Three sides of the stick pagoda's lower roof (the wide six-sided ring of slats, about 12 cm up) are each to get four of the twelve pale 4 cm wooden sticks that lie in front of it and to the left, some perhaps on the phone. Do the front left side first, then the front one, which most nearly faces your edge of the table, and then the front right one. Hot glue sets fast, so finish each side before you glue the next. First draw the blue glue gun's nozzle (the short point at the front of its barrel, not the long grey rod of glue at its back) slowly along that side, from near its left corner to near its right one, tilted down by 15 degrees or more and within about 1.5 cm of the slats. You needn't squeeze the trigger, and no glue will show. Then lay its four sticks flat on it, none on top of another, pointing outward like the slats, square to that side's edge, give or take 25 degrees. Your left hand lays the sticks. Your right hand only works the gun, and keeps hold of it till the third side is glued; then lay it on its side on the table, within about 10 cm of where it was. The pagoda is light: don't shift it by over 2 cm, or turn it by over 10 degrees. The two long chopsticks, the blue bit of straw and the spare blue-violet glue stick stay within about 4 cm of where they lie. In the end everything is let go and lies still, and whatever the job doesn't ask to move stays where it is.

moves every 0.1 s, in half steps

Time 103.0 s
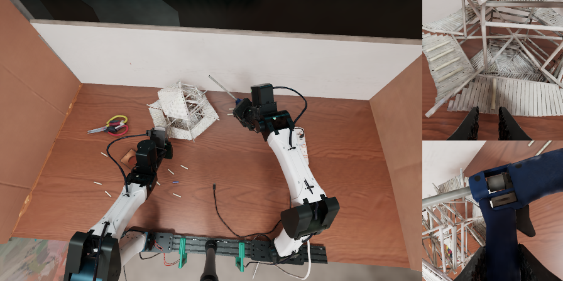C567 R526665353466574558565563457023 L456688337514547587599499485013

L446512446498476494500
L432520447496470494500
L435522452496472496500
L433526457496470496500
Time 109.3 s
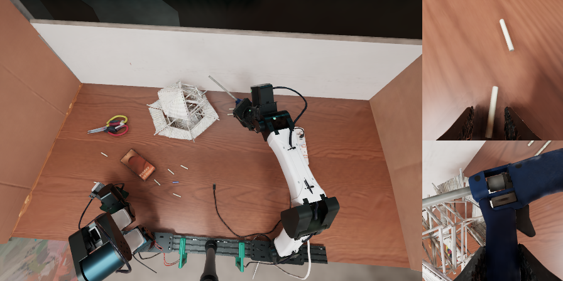C567 R526665353466574558565563457023 L390727285434566537551502586020

L500498504500500500493
L500498504502502500493
L500498504502500500493
L500498504502502500495
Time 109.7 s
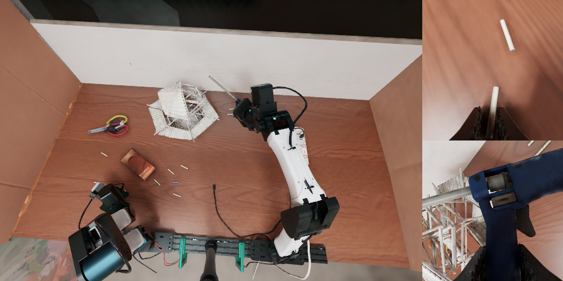C567 R526665353466574558565563457023 L390727285434566537550502586010

L500498504502502500495
L500498504502502500495
L499490508504500502500
L497480510508500503500
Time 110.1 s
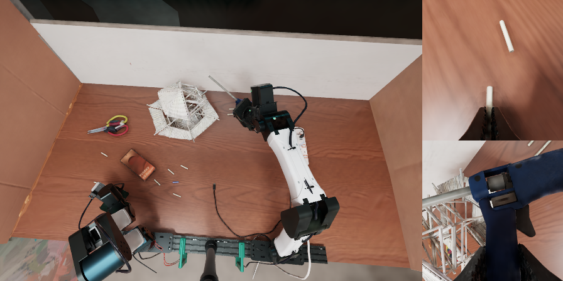C567 R526665353466574558565563457023 L390727285434565538551501586003

L493466515513500509500
L491456519517500511500
L495460516511502507506
L499462514506504504500
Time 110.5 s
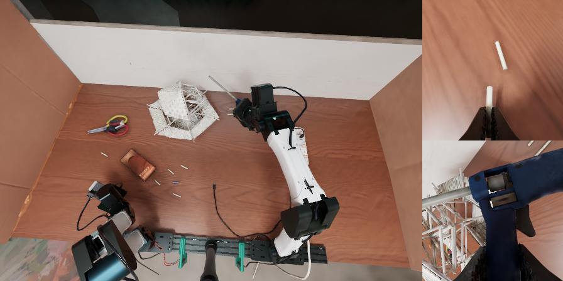C567 R526665353466574558565563457023 L389722287432561541551499586003

L518458533504516504500
L532444560506528506500
L524446562508526505500
L531448568510528505500
